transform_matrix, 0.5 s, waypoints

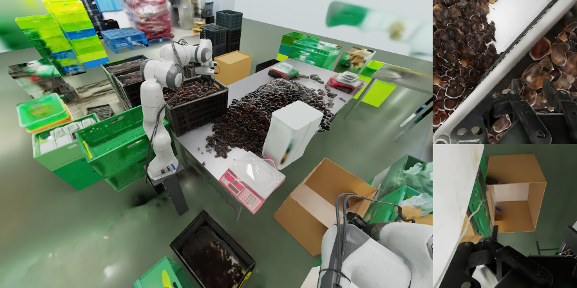R 345 -440 399, 48 2 -88, 0 100 2, 87. L 529 758 334, -9 -6 -99, -64 77 1, 39. Camera -131 -254 994, 40 54 -74, 80 -60 0
right matrix: -0.879 -0.003 0.476 0.345 0.009 1.000 0.023 -0.440 -0.476 0.024 -0.879 0.399; gripper: 0.087
left matrix: -0.763 -0.640 -0.089 0.529 -0.637 0.768 -0.063 0.758 0.109 0.008 -0.994 0.334; gripper: 0.039

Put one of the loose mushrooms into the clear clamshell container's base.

left matrix: -0.889 -0.444 -0.108 0.452 -0.440 0.896 -0.061 0.612 0.124 -0.007 -0.992 0.303
